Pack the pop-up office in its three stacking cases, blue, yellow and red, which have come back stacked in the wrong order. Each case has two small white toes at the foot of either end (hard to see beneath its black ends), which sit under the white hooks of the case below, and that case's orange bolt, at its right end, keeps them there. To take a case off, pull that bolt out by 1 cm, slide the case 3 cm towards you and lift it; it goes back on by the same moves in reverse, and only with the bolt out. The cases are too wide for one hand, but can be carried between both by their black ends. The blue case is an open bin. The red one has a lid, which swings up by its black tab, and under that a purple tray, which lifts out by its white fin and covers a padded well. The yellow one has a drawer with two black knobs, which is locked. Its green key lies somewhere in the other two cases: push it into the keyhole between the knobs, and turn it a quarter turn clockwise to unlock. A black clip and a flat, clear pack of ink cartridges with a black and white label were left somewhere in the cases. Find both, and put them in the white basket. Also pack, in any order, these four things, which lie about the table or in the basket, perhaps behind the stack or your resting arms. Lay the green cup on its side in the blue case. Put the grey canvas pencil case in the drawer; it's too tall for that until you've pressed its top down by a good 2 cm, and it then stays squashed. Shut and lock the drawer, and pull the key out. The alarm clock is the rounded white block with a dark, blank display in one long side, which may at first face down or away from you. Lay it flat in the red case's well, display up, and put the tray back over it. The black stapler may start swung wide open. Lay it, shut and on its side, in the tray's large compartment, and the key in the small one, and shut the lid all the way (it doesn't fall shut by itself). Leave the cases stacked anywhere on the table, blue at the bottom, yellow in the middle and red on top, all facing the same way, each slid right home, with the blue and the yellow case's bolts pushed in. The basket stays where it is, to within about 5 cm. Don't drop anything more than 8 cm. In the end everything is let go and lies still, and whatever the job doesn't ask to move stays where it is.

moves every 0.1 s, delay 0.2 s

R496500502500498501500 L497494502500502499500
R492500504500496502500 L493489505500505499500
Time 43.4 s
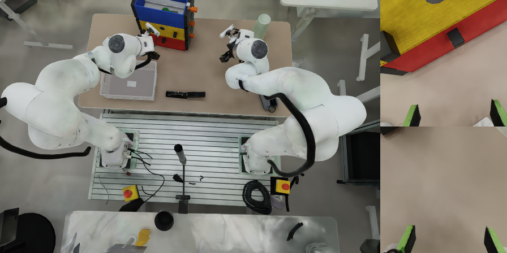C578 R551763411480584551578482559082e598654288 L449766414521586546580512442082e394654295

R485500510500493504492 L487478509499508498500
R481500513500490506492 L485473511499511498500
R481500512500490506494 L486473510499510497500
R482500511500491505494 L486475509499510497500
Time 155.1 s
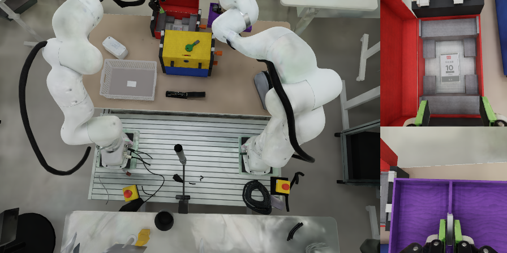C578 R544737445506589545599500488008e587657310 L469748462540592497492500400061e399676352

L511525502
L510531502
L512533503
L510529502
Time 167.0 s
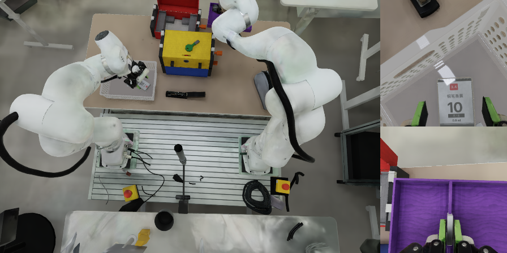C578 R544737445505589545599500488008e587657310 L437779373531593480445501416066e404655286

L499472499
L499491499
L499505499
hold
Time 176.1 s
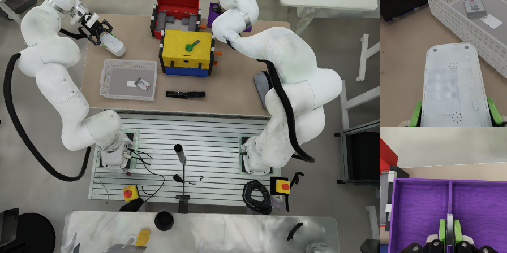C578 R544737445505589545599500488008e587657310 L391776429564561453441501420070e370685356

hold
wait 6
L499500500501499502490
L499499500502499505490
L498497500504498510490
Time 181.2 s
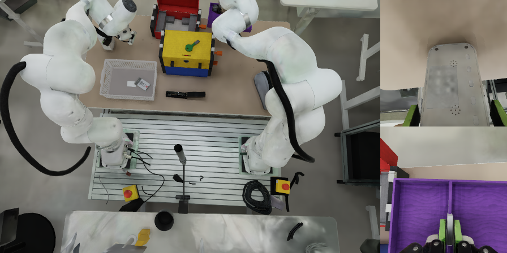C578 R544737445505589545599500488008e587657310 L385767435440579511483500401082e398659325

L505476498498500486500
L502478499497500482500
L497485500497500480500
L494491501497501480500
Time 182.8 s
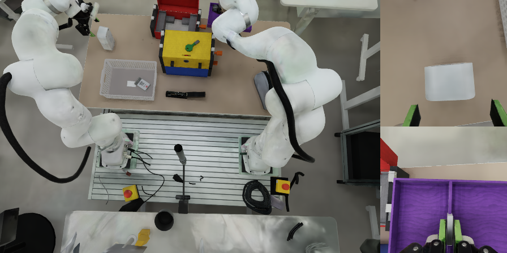C578 R544737445505589545599500488008e587657310 L377756436534594495484500401082e386661328

L492504503498501480500
L492504503498500481500
L493504503498500481500
L493505502498500481500
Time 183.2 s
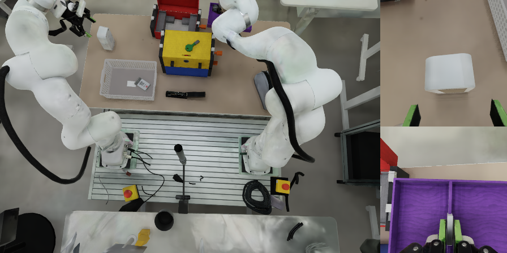C578 R544737445505589545599500488008e587657310 L373758437559580490484500401082e377667338

L494507502498501481500
L495508502498501481500
L497510503498500481500
L497512502498500480500
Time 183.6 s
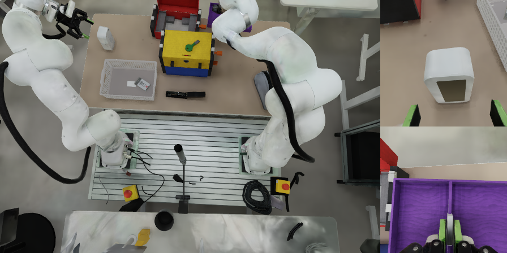C578 R544737445505589545599500488008e587657310 L371761437578561487484500401082e367678346

L499512502498500482500
L499511502499500485500
L500507502499500489500
L500502501500501494500
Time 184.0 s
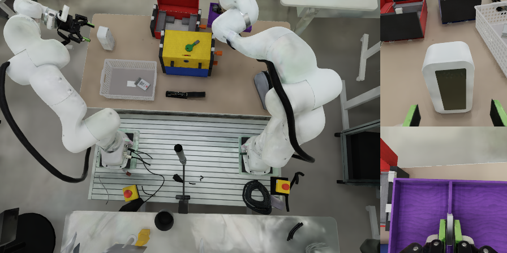C578 R544737445505589545599500488008e587657310 L370767437591539486484500401082e358689353

L499502501500501495500
L500502501499500494500
L500506501499499491500
L499507501499500491500
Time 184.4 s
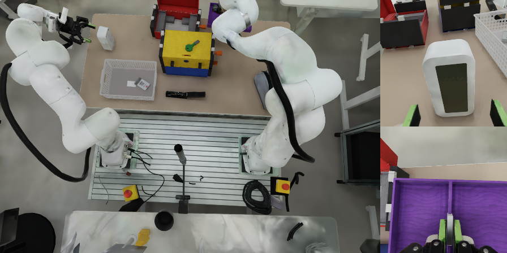C578 R544737445505589545599500488008e587657310 L370769437594531484483500401082e355696355

L499504501500500492500
L499501502500500495500
hold
L500497500
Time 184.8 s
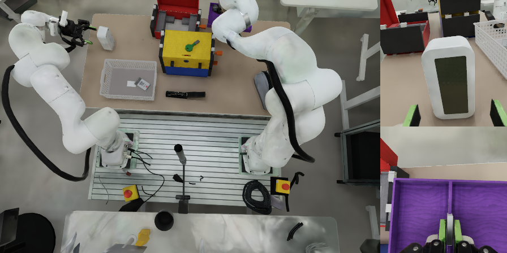C578 R544737445505589545599500488008e587657310 L370772437597520485484500401082e352702357

L500497500
L500499500
hold
hold
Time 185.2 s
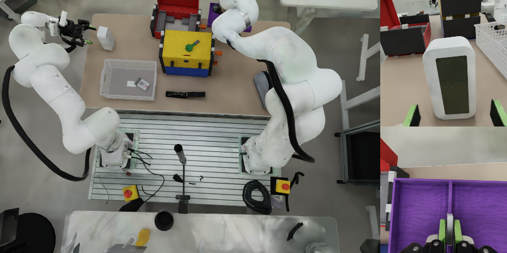C578 R544737445505589545599500488008e587657310 L370771438597520484484500401082e351702357

L505500499
L509501498
L517503498
L521504498
L524505498
L521504498
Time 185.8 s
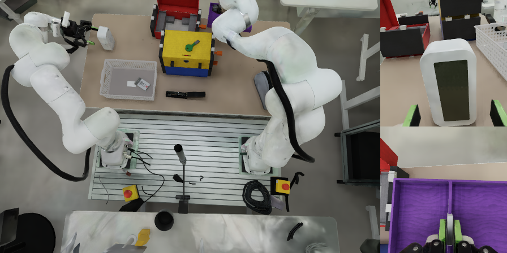C578 R544737445505589545599500488008e587657310 L376772436597520484484500401082e353700356

L514503498
L508502499
L505501500
L503501501
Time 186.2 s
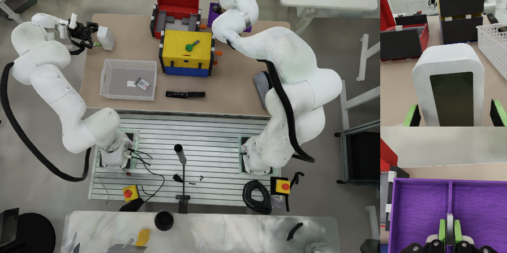C578 R544737445505589545599500488008e587657310 L382773435597520484484500401082e356696356

L502500501
L501500500500500501460
L500500500500500501460
L500500500500500501460
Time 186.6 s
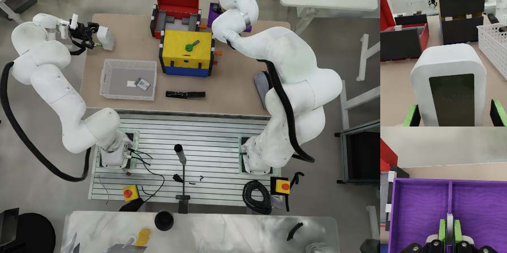C578 R544737445505589545599500488008e587657310 L383774435597520484484500401080e356695356

L500501500500500500460
L500501500500500500460
L500501500500500500460
hold
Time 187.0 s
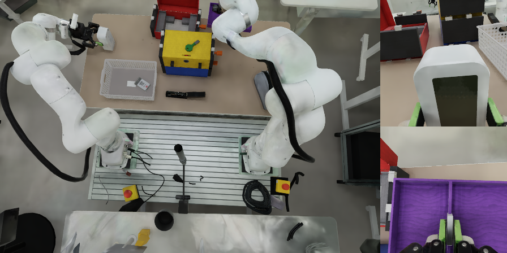C578 R544737445505589545599500488008e587657310 L383773435597520484484500401071e356695356

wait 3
L500498500
L500496500
L500488500
L500481500
L500483500
L500492500
L501498500
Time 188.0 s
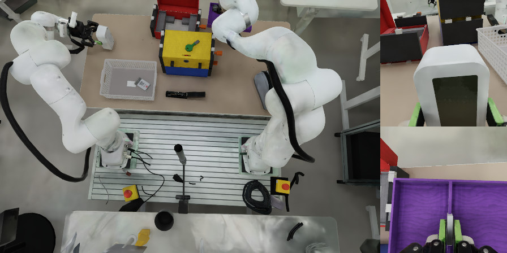C578 R544737445505589545599500488008e587657310 L383769435596521484483500401071e357693355

L500497501
L500496501
L500497500
hold
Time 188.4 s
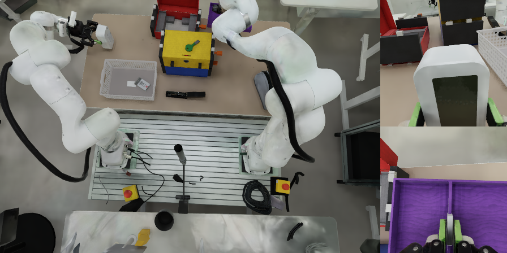C578 R544737445505589545599500488008e587657310 L383769435597521484484500401071e357693355

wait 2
L506497502500500502490
L512495504501500505490
L524491507501500509490
L531489508501500511490
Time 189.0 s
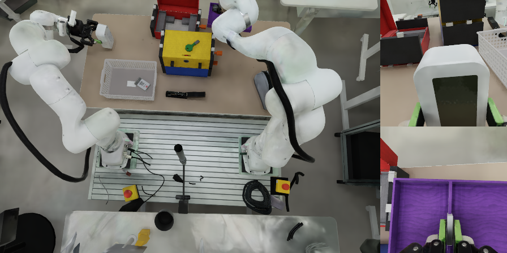C578 R544737445505589545599500488008e587657310 L385767436596523484484500401071e359690354

L528490508501499510490
L526490508501499510490
L526490508501500511490
L532488509501500512490
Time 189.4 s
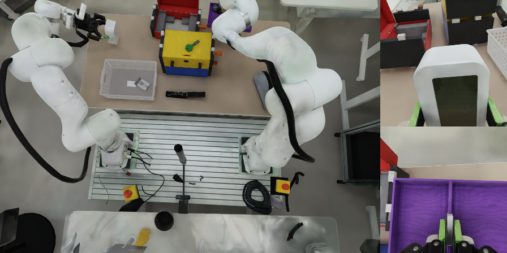C578 R544737445505589545599500488008e587657310 L397762439592537485484500401071e368680350

L533488510501500512490
L530489509501499511490
L528489509501499512490
L530488509502500512490
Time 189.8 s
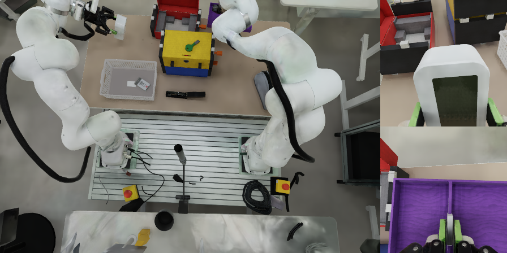C578 R544737445505589545599500488008e587657310 L409757442586550486484499401071e376674346

L530488509502500512490
L529489510501499511490
L529488510501499512490
L530488510501500512490
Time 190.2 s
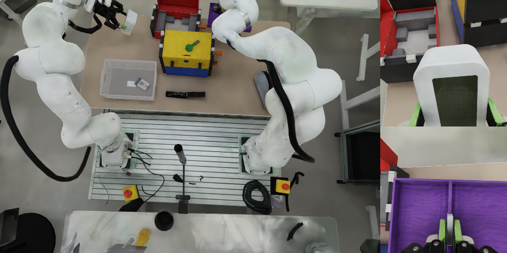C578 R544737445505589545599500488008e587657310 L423751446575565488485499401071e385668342

L530487511502500512490
L529488512502500511490
L528488511501500512490
L529487511501500512490
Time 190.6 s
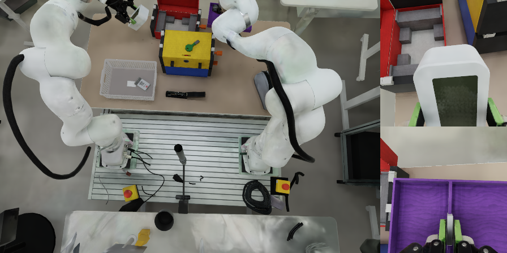C578 R544737445505589545599500488008e587657310 L436746449563577490485500401071e392666340

L529486512501499512490
L529488513501499511490
L528488513501500512490
L530488513502500512490
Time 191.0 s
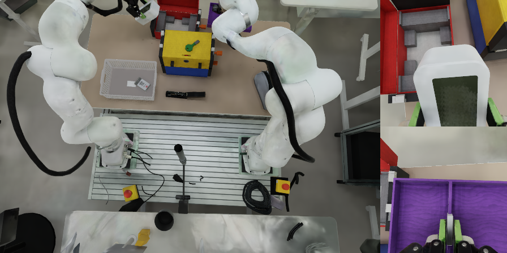C578 R544737445505589545599500488008e587657310 L448741452552585492486499401071e397666340

L530488512502500513490
L527490512501500511490
L528497513501500513490
L529503514501500515490
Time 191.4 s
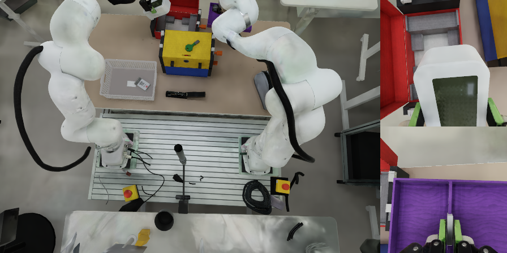C578 R544737445505589545599500488008e587657310 L462735456535594495486500401071e404671345

L521504510501500511490
L516511509501499511490
L510521510502499513490
L517519506502500512490
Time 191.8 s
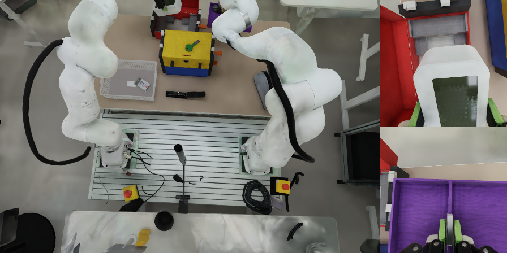C578 R544737445505589545599500488008e587657310 L471738459519598496487499401071e413678352

L516522505502500509490
L501524507501500510490
L506532506501500512490
L515535505502500511490
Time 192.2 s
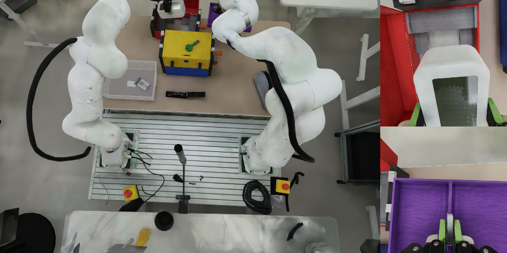C578 R544737445505589545599500488008e587657310 L475747461503600499487499401071e420685355

L509527505502500509490
L502522505502500507490
L504518504501500506490
L504515503501500504490
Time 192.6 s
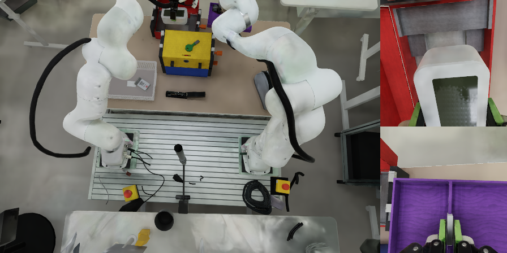C578 R544737445505589545599500488008e587657310 L480759462491600500488499401071e425691358

L501511503
L499510503
L500508502
L501507501501501501490
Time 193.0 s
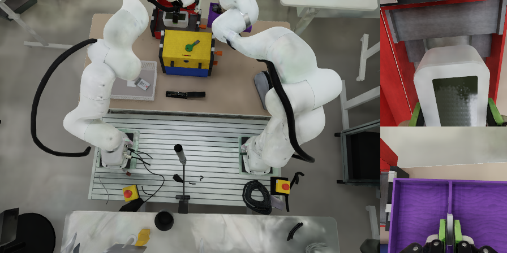C578 R544737445505589545599500488008e587657310 L481765462487599501488499401071e428695359

L500507501
L500508501
L500508501
L500504501
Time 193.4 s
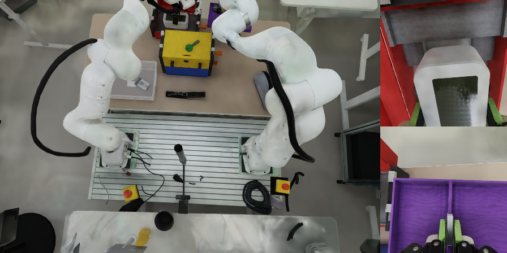C578 R544737445505589545599500488008e587657310 L481769462486599501488500401071e428695359

hold
L500499502
hold
hold
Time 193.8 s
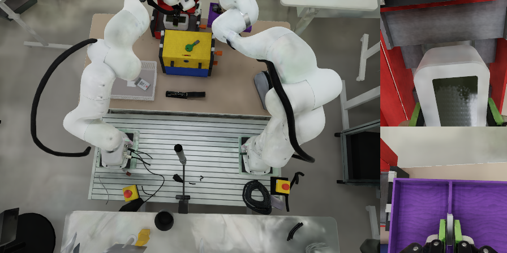C578 R544737445505589545599500488008e587657310 L481770462486599502488500401071e428695359

hold
hold
hold
hold
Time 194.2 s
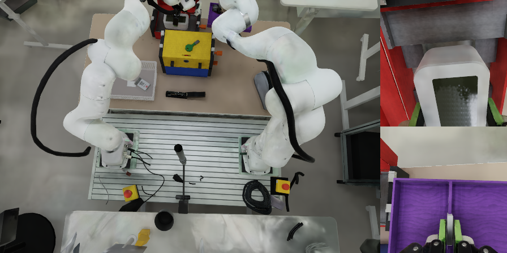C578 R544737445505589545599500488008e587657310 L481770462486599502487500401071e428695359

hold
L500501500
L499501500
L499504500500500501490
L499505500
L500511500
L499514500
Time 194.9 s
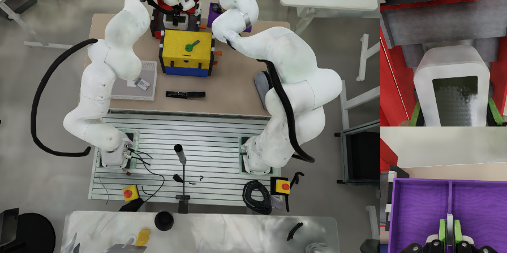C578 R544737445505589545599500488008e587657310 L481771462485599502487500401071e428695359

L499517500
L500516500
L500509500
L500507500
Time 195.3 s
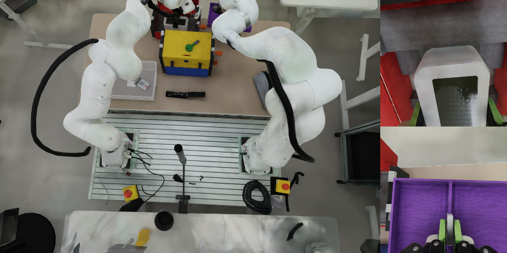C578 R544737445505589545599500488008e587657310 L480777463485599502487500401071e428696360

L500507500
L500506500
L500506500
L499505500
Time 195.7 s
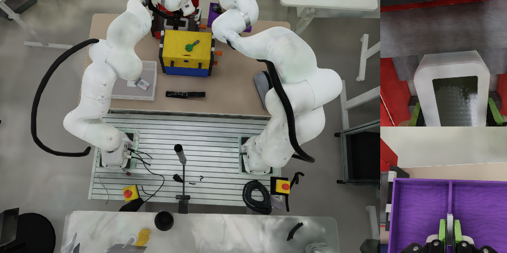C578 R544737445505589545599500488008e587657310 L481780463485599502487500401071e428697360

L499506499
L500507500
L500507500
L500507500
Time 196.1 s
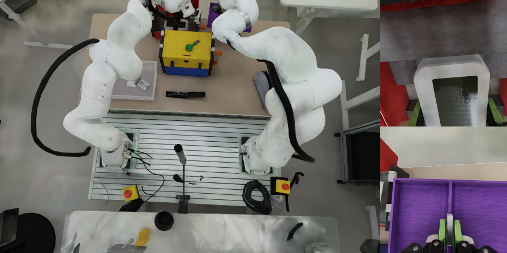C578 R544737445505589545599500488008e587657310 L480782463485599502487500401071e428697360

L500504500
L500502500
L500502500
L500502500
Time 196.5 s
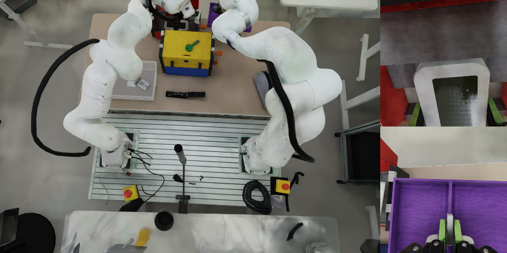C578 R544737445505589545599500488008e587657310 L480783463485599502487500401071e429697361

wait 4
L500502500500500500514
L500502500500500500511
L500502500500500500511
L500501499500500500507
L501491499
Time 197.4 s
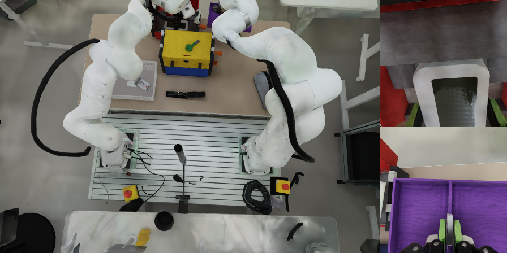C578 R544737445505589545599500488008e587657310 L480784463485599502487500401079e429697361

L501484499
L502472499
L502466499
L503467498
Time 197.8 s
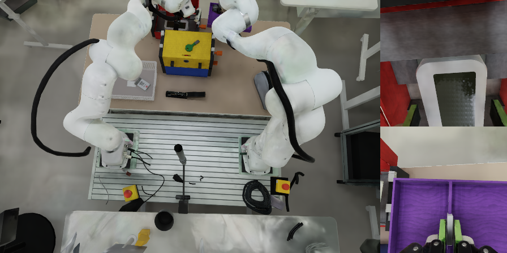C578 R544737445505589545599500488008e587657310 L481780463485599503487501401082e429697360

L499468496500499499500
L496469494500498497500
L494471494500498497500
R494501501 L486478488501495495495
